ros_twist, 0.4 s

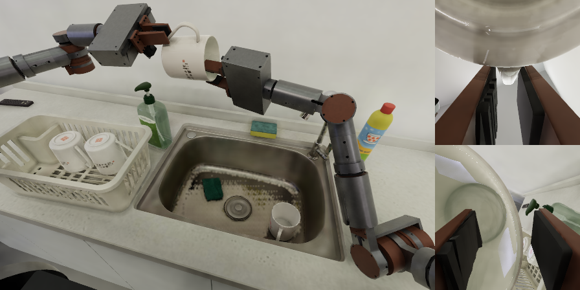R 608 158 330, 33 94 0, 40 -14 -90, 35. L 576 249 416, -9 -99 10, 91 -4 42, 12. Base. Head 15 42. Camera 148 22 536, 71 19 -68, 25 -97 0

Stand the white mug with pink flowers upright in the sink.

right_twist: {linear: {x: 0.005, y: -0.002, z: -0.002}, angular: {x: -0.01, y: 0.00, z: -0.03}}
right_gripper: {position: 0.000}
left_twist: {linear: {x: -0.001, y: 0.000, z: 0.002}, angular: {x: -0.01, y: -0.03, z: 0.00}}
left_gripper: {position: 0.000}
cmd_vel: {linear: {x: 0.000, y: 0.000}, angular: {z: 0.000}}
head: {pan: 0.00, tilt: 0.00}
